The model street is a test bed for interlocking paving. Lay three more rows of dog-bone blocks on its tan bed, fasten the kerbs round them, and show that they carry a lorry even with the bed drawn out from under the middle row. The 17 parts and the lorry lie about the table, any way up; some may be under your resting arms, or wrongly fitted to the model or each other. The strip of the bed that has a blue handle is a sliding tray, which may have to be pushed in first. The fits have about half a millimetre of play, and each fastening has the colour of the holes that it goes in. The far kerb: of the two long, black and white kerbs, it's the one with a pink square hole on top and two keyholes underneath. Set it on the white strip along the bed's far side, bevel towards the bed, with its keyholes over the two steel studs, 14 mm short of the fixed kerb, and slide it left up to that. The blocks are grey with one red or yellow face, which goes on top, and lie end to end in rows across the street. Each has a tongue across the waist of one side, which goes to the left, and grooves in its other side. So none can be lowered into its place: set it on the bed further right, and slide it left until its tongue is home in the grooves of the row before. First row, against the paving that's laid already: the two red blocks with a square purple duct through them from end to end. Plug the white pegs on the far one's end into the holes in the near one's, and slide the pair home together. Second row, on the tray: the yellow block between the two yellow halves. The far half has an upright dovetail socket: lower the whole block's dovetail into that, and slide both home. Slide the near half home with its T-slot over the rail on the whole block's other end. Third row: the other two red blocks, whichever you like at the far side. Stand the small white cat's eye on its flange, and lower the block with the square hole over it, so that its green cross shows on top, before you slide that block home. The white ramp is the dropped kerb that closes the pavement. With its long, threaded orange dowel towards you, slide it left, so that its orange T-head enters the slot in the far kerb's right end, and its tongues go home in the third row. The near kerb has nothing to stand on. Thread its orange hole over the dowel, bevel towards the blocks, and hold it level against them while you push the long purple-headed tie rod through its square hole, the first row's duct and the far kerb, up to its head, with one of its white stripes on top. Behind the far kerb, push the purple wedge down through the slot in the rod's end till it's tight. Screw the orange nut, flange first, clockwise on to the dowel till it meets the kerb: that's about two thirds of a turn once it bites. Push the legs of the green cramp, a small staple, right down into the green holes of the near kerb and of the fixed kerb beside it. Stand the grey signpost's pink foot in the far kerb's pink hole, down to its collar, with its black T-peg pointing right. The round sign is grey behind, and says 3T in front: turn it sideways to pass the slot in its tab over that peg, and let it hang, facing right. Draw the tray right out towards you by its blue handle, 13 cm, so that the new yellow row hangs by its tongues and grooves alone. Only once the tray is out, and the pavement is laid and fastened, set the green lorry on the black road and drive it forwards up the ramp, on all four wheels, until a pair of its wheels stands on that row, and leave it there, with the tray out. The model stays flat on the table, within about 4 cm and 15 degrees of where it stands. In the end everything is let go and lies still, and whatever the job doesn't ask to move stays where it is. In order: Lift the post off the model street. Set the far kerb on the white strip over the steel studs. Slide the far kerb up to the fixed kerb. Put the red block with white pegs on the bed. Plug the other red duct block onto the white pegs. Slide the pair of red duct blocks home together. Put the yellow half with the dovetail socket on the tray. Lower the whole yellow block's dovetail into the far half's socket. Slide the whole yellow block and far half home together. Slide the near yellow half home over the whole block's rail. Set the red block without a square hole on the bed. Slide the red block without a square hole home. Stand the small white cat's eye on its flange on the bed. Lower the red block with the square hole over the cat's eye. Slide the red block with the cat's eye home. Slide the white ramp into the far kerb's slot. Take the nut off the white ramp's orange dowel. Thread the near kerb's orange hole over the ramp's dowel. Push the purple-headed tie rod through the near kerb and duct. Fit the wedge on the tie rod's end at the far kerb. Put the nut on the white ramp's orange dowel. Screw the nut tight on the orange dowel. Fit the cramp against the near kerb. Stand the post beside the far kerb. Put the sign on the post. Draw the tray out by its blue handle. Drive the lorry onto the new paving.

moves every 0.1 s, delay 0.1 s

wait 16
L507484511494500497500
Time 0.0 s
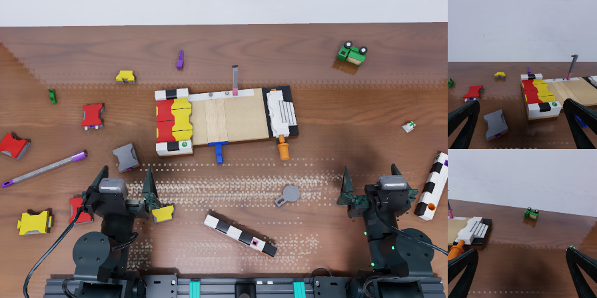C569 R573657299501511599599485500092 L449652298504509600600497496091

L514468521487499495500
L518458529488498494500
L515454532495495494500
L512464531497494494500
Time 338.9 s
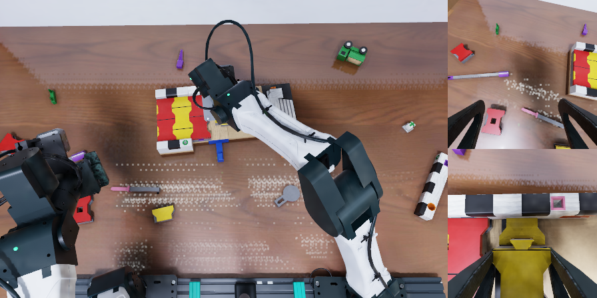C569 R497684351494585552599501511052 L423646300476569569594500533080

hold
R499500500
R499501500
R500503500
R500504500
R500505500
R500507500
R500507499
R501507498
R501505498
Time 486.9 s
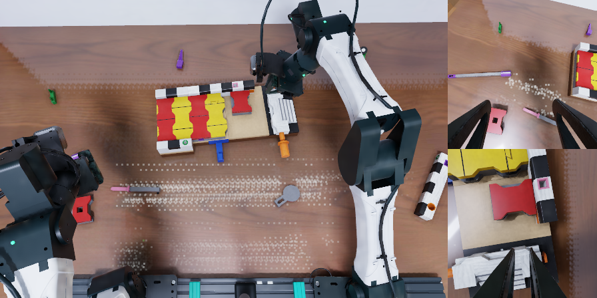C569 R525677356454589503504498600016 L422646300475570567594501535067

R481515495498491504500 L507501497502503501500
R483512496498492504500 L507501497502503500500
R485510496498492504500 L507500497502503500500
R485511496499493504500 L507500497502503500500
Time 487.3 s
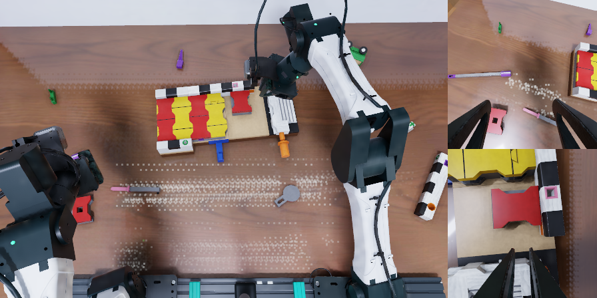C569 R522681356453588499497499600016 L422646300475570567594501535067

R484512496499493503500 L507500497502503500500
R485511495498494503500 L507500497502503500500
R487510495498495503500 L507500497502503501500
R490508496498496503500 L507500497502503501500
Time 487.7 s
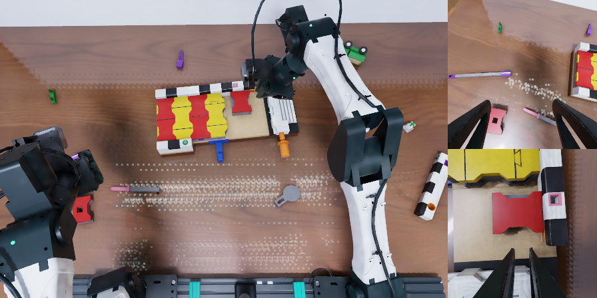C569 R520682356452588498494499600016 L422646300475570567594501535067

R492506496498496503500 L507500497502503500500
R492506496498497502500 L507500497502503500500
R492506497498497502500 L507500497502503500500
R492506496498497502500 L507500497502503500500
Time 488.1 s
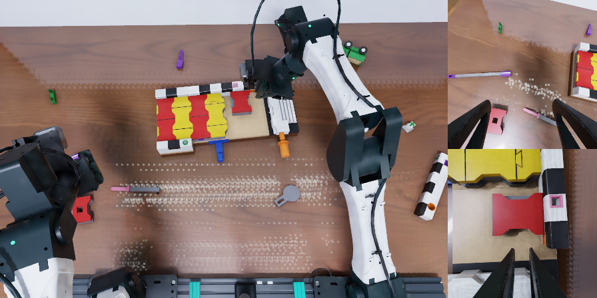C569 R519682356452587498493499600016 L422646300475570567594501535067

R492507496498497502500 L507500497502503500500
R492507496498497502500 L507500497502503501500
R492507496498497502500 L507500497502503501500
R492507496498497502500 L507500497502503500500
R492507496498497502500 L507500497502503500500
R492507495497497502500 L507500497502503500500
R492507495497497502500 L507500497502503500500
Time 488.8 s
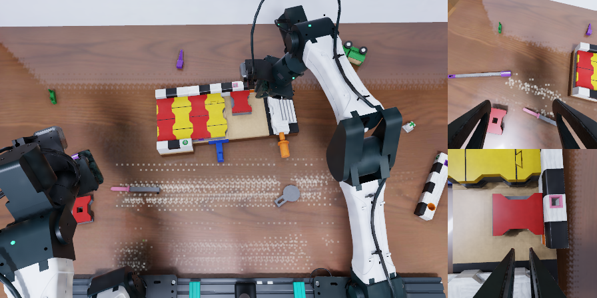C569 R519682356451587497492499600016 L422646300475570567594501535067

R493506496498498502500 L507500497502503501500
R494504498499498502500 L507500497502503501500
R495503497499498502500 L507500497502503500500
R495503497 L507500497502503500500
R495503497 L507500497502503500500
R495503497 L507500497502503500500
R495503497 L507500497502503500500
R495503497 L507500497502503501500
R495503497 L507500497502503501500
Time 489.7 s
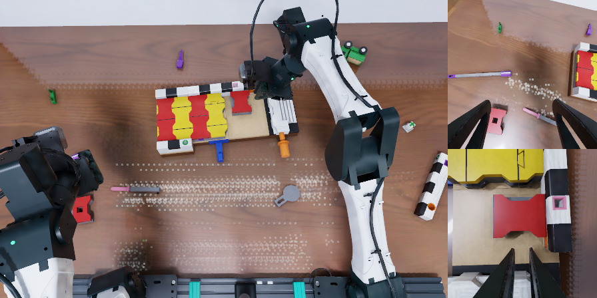C569 R519683356451587496492500600016 L422646300475570567594501535067

R495503497 L507500497502503500500
R496504497 L507500497502503500500
R496504497 L507500497502503500500
R496504497 L507500497502503500500
R496504497 L507500497502503501500
R496504497 L507500497502503501500
R496504497 L507500497502503500500
R497504497 L507500497502503500500
R497504497 L507500497502503500500
R497504497 L507500497502503500500
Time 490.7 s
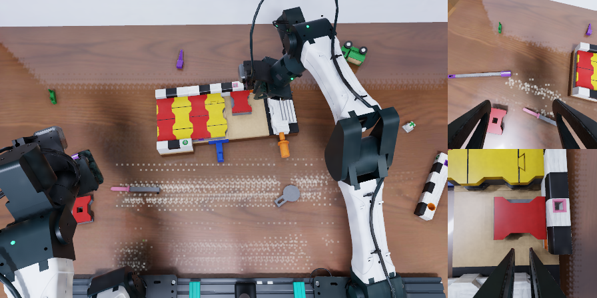C569 R518683356450587496491500600016 L422646300475570567594501535067

R498504497 L507500497502503500500
R498504497 L507500497502503501500
R498504497 L507500497502503501500
R498504497 L507500497502503500500
R498504497 L507500497502503500500
R498504497 L507500497502503500500
R499504497 L507500497502503500500
R499503498 L507500497502503501500
R499504498498500500500 L507500497502503501500
